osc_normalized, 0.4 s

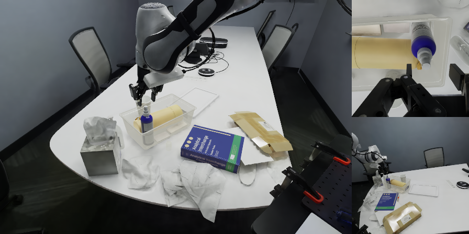R 718 249 223, 20 0 -98, 1 100 0, 58. Camera 133 578 614, 63 -52 -57, -62 -78 2

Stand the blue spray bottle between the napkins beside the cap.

[0.014, -0.001, -0.056, 0.000, 0.000, 0.000, -0.30]
